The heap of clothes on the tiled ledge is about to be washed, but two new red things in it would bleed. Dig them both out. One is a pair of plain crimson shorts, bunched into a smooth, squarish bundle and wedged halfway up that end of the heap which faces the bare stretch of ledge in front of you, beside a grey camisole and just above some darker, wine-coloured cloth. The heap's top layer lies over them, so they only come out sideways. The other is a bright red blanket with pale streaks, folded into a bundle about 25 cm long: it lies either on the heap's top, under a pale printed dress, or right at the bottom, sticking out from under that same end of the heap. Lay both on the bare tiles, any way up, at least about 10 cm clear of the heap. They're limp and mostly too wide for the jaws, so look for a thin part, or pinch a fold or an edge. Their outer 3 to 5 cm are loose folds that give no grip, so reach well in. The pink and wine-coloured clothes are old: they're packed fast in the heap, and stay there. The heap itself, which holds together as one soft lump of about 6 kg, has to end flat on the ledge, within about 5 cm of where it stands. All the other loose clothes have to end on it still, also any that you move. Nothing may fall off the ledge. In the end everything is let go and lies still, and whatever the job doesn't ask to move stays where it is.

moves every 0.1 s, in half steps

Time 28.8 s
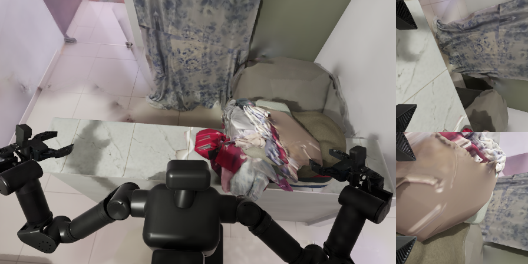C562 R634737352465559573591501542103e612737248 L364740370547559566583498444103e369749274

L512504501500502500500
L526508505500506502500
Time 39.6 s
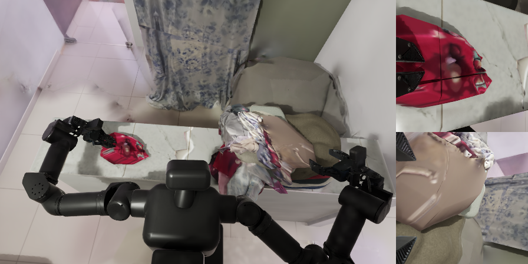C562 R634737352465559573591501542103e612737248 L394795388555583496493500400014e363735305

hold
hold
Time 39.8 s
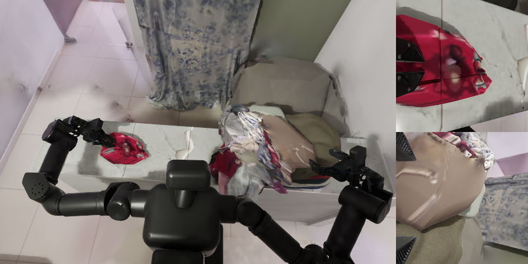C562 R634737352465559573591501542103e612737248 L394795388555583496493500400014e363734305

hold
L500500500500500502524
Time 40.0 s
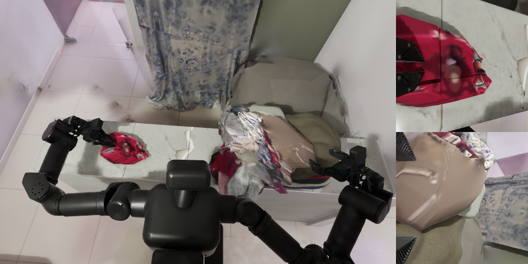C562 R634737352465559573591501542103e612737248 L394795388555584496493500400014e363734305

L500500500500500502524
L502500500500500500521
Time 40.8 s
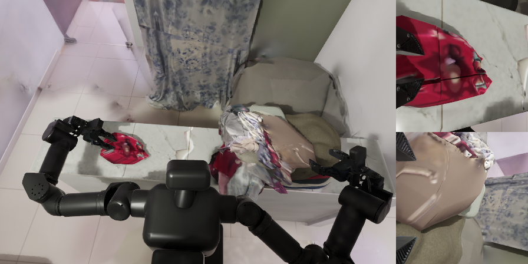C562 R634737352465559573591501542103e612737248 L394795388555584497494500400036e363735305

L506474500
L518448499
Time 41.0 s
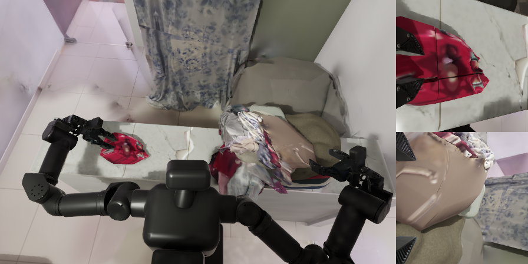C562 R634737352465559573591501542103e612737248 L395791388554584496494499400036e363735304

L528430497
L562434489510508496500
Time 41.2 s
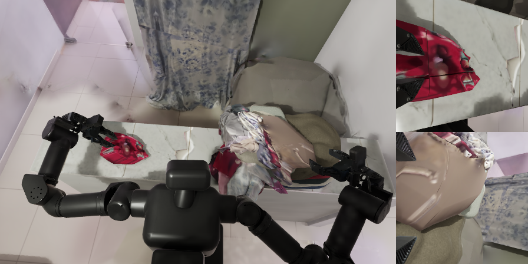C562 R634737352465559573591501542103e612737248 L399785387555584496493500400036e363736303

L591450478518514491500
L613466467522518489500
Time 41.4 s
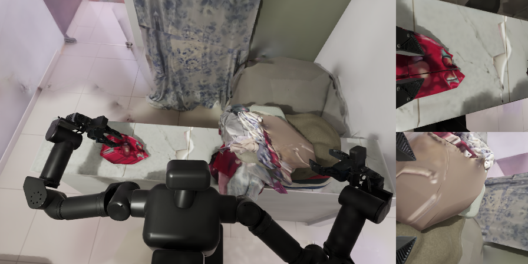C562 R634737352465559573591501542103e612737248 L409780384557582499488507401036e363738300

L621472465521518487500
L626474462521518487500
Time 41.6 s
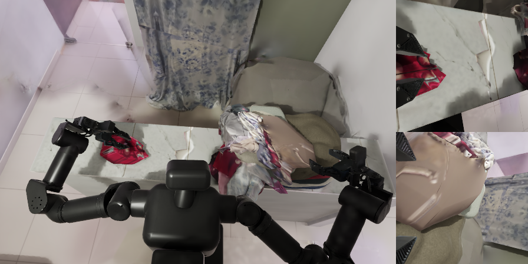C562 R634737352465559573591501542103e612737248 L422778381561579502482516403036e363741298

L624476460522518489500
L624476458520520489500e499502488
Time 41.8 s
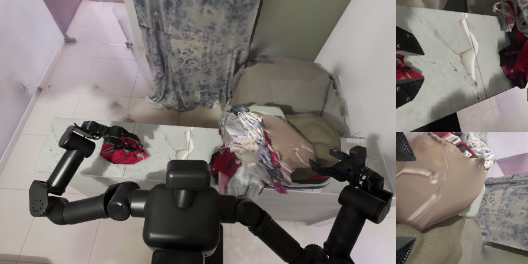C562 R634737352465559573591501542103e612737248 L434775378564577504477524406036e364743296

L624476458520518489500e498494498
L622480458520520491495
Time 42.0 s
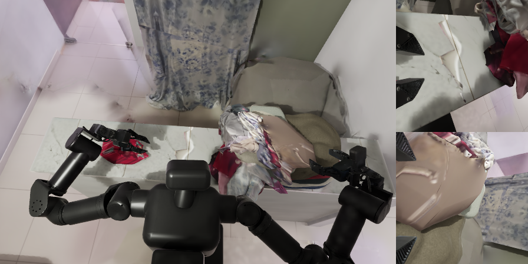C562 R634737352465559573591501542103e612737248 L447772374567574506473532409035e364742296

L624480456520520489495
L624480456520520489495
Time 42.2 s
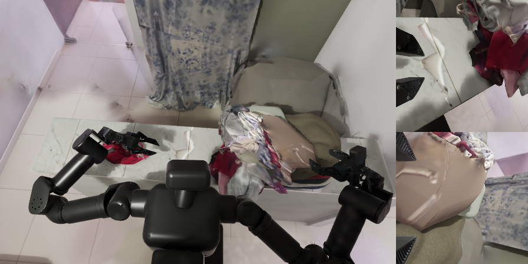C562 R634737352465559573591501542103e612737248 L460770371571570507469540414032e363740298

L624478456520520491500
L624478456520520491500
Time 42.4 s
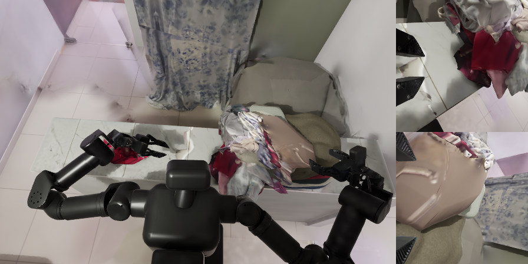C562 R634737352465559573591501542103e612737248 L472767367574566508466548419031e363736303

L624480454520522493500
L622482452520522493500
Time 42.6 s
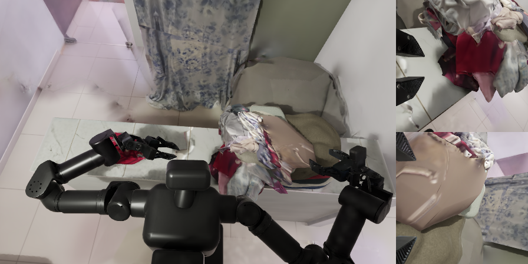C562 R634737352465559573591501542103e612737248 L485764364578563508463556425031e363727311

L620484453520522493500
L620486453520522493495
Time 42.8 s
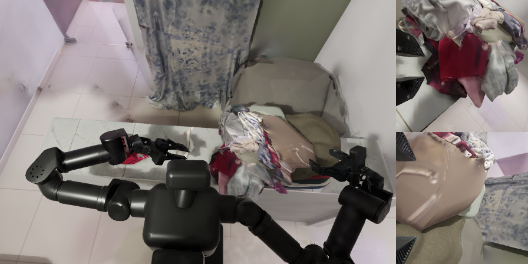C562 R634737352465559573591501542103e612737248 L498761360581558508462563432030e367714321

L620488453520522495495
L614492451518522497495
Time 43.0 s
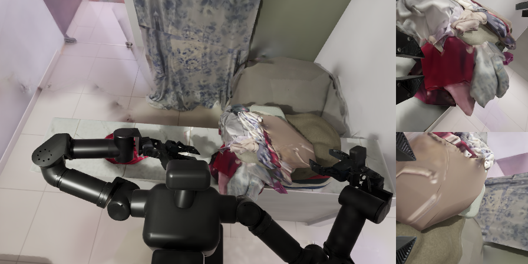C562 R634737352465559573591501542103e612737248 L510759356583555507460569440027e375702332

L608492453516520497500
L589494466514516495500
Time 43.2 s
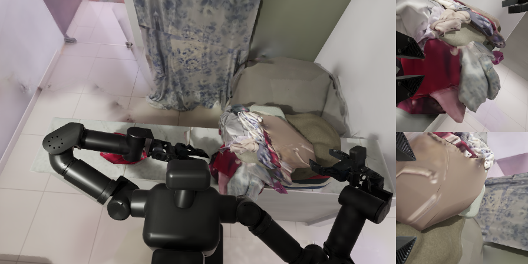C562 R634737352465559573591501542103e612737248 L520757353584553506458573446026e384695341

L571496471512514497500e573468559
L545498482506508498500
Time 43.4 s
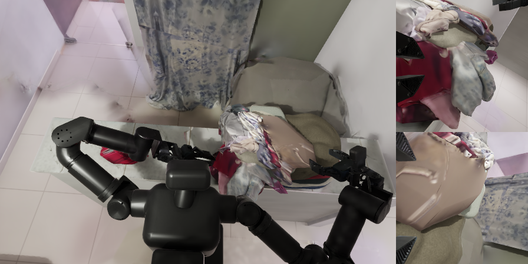C562 R634737352465559573591501542103e612737248 L526757350585552504456575451025e390692346

L531498487504506498500
L514500497
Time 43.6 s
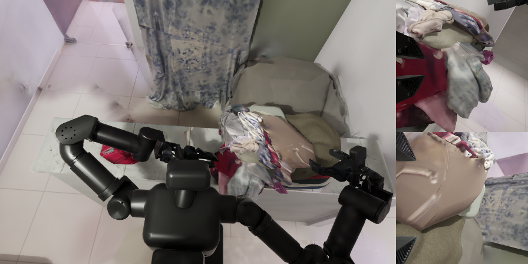C562 R634737352465559573591501542103e612737248 L528757349586551503456576452025e393691348

L506500500
hold
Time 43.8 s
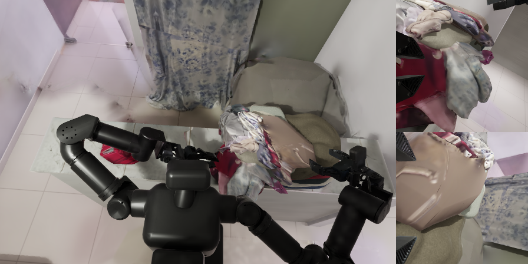C562 R634737352465559573591501542103e612737248 L529757349586552503456576453025e393691348

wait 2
L512508503
L522516503
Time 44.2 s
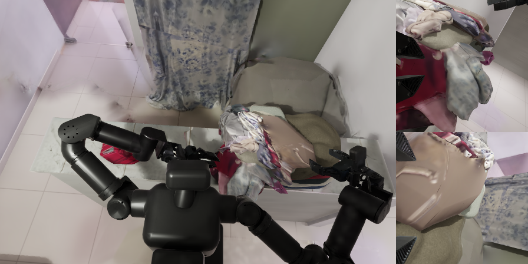C562 R634737352465559573591501542103e612737248 L530757350586551504456577453025e395691350

L542530500496498502500
L556540499
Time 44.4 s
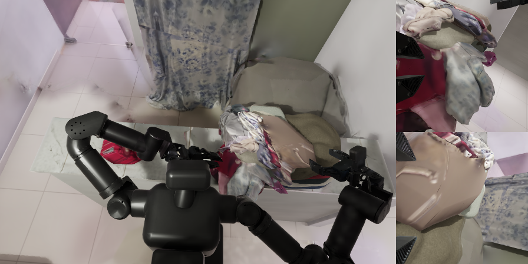C562 R634737352465559573591501542103e612737248 L535760350586551505457576451025e401690354

L560544495
L558546495496500502500
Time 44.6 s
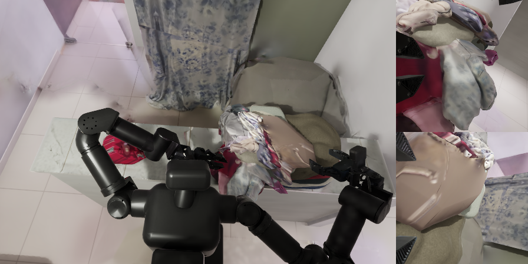C562 R634737352465559573591501542103e612737248 L540764350585552504457575451025e409691358

L546536496
L538524498
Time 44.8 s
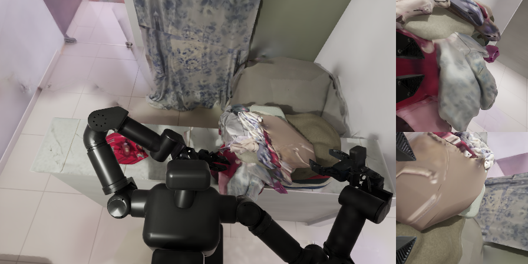C562 R634737352465559573591501542103e612737248 L544768349585553503455574450024e415692362

L532512505
L530510505
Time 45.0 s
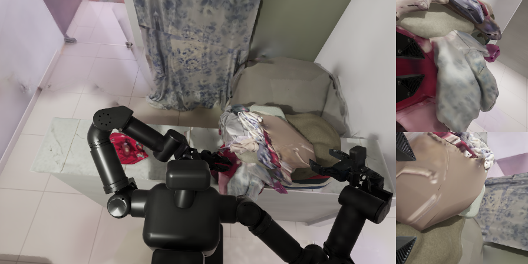C562 R634737352465559573591501542103e612737248 L547770350585553503455574450024e419693363

L526508505
L524506505
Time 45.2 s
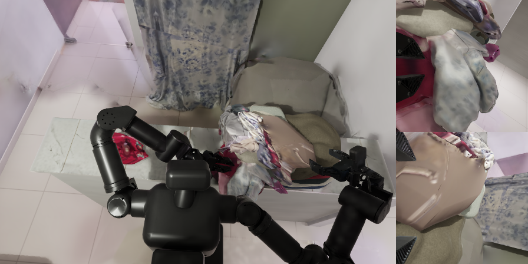C562 R634737352465559573591501542103e612737248 L549771349585553503455574450024e421694364

L516502507
L508500508e504512506
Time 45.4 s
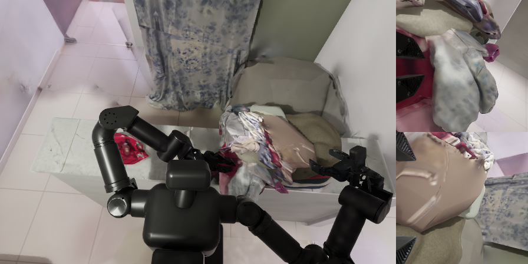C562 R634737352465559573591501542103e612737248 L550771349585553503456574450025e422694365

L504500508500498500475e498510504
L502500508500498498475
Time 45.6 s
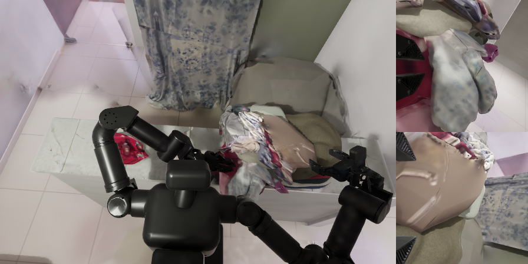C562 R634737352465559573591501542103e612737248 L550770349585553502456574450014e422695365

L498500510502498500480
L497502512502496500492
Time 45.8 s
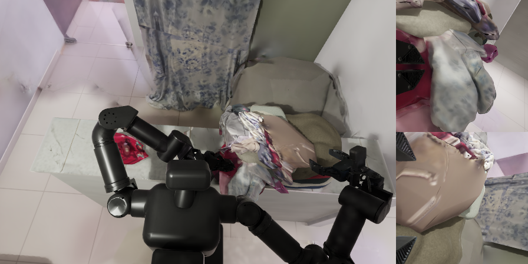C562 R634737352465559573591501542103e612737248 L550770349585552503456574450008e422695365

L496502510502498500492
L496502508500498500492
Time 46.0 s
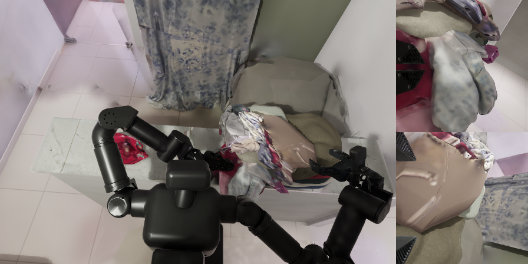C562 R634737352465559573591501542103e612737248 L550770349585552503456575450008e422695365

L498502508
L498502506
L498502506
L498502506
L498502506
L498502504
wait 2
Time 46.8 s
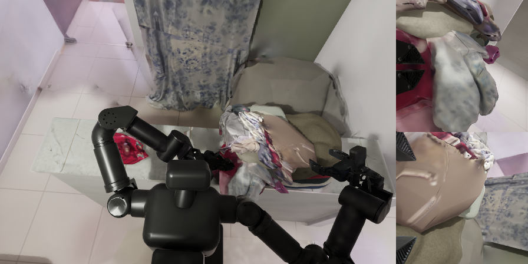C562 R634737352465559573591501542103e612737248 L550770350585552503457574449008e421695365

hold
L488498503
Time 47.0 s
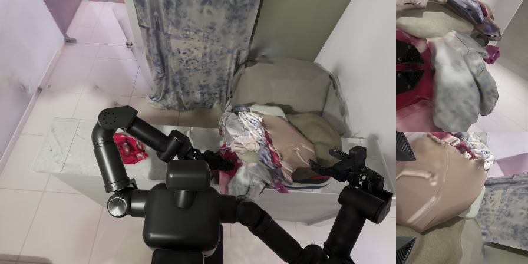C562 R634737352465559573591501542103e612737248 L550770350585552504457574449008e421695365

L478494501
L466492498
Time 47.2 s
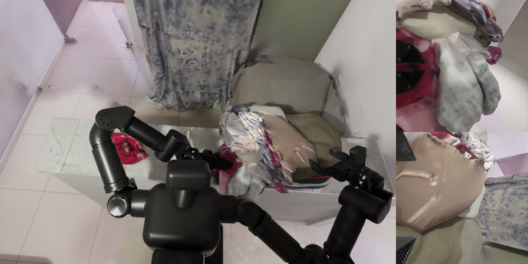C562 R634737352465559573591501542103e612737248 L547770351585552504457574449008e418695364

L462490492
L448484490
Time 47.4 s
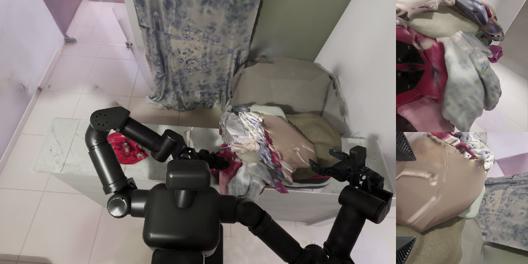C562 R634737352465559573591501542103e612737248 L543769351585553504457574449007e413694362

L438480491
L430476493
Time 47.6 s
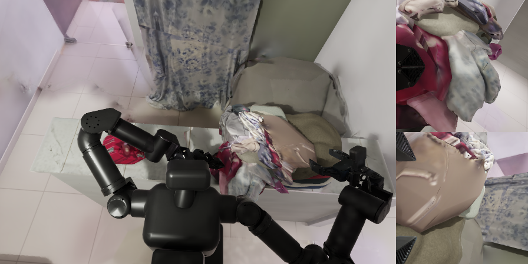C562 R634737352465559573591501542103e612737248 L536768350585553504456574449000e405694358

L430476497
L500500500500500500500
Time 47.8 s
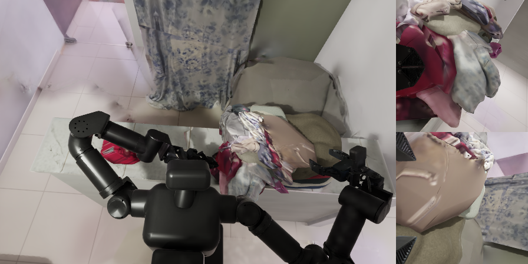C562 R634737352465559573591501542103e612737248 L531767351585553505457574448000e399694355

L500500500
L495500484
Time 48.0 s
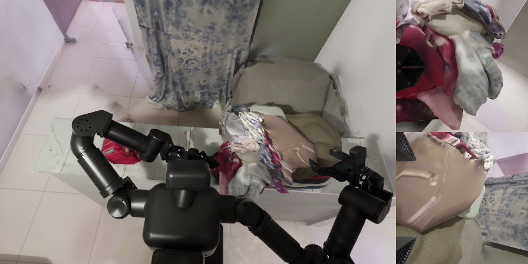C562 R634737352465559573591501542103e612737248 L531768352584553505456574448000e400694355

L490492490
L502494490
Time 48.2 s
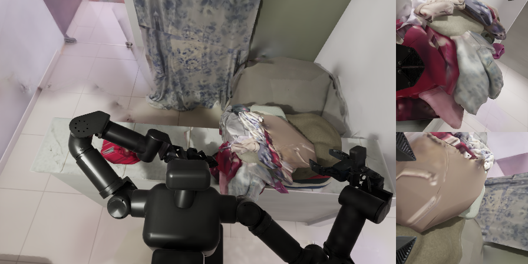C562 R634737352465559573591501542103e612737248 L530767352584553505457574448000e399694355

L501496488
L501496488
L506498490500506494514
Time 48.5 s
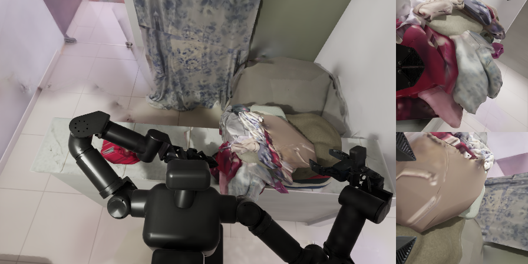C562 R634737352465559573591501542103e612737248 L531767351585553504457574449000e399695355

L508498496500508490507
L510506506497508484510
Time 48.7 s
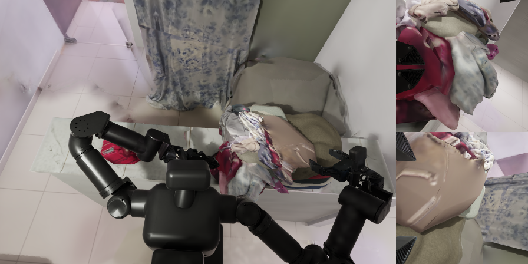C562 R634737352465559573591501542103e612737248 L532766350587549501458576451006e398697355

L512506507497510480505
L512512507495510478512
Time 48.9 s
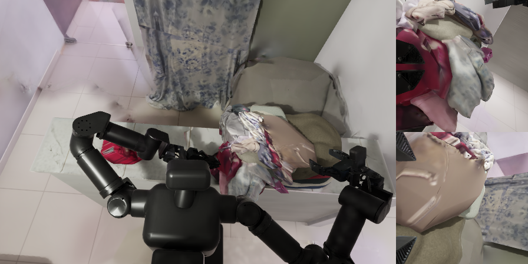C562 R634737352465559573591501542103e612737248 L533767351591542497462579452010e397702357

L514510507497510478509
L512512505497510480513
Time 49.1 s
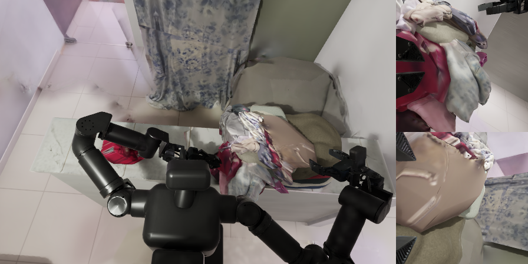C562 R634737352465559573591501542103e612737248 L535767352594534494467582454017e397707358

L512510501497510482509
L516512501496506492506
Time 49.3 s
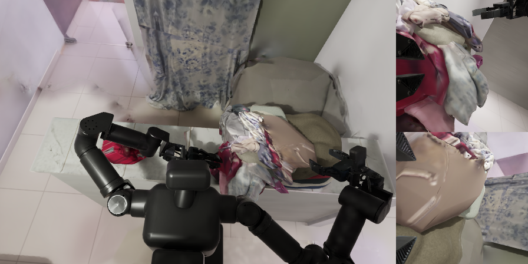C562 R634737352465559573591501542103e612737248 L536768352595529491470583454023e398710360

L520514499
L524508495
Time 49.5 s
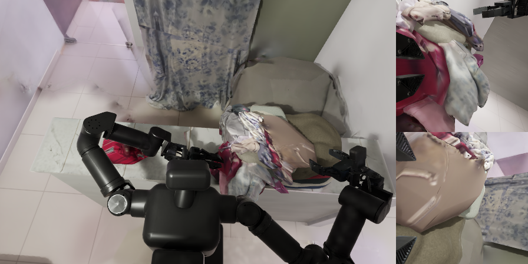C562 R634737352465559573591501542103e612737248 L538769352595529490469583453024e400711361

L526506495
L526504495
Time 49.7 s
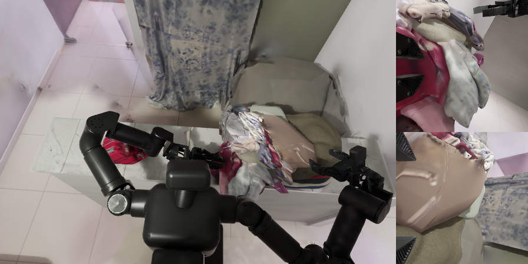C562 R634737352465559573591501542103e612737248 L540770352595529490469583453024e402711363

L526504493
L522504493
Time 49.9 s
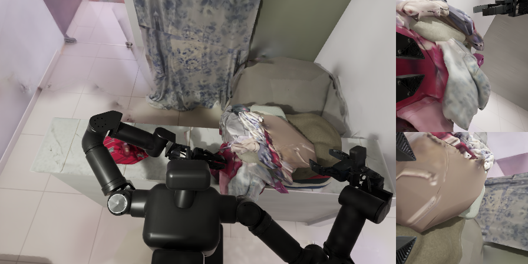C562 R634737352465559573591501542103e612737248 L542770352595529490469583453024e405712364

L520504495
L512502497
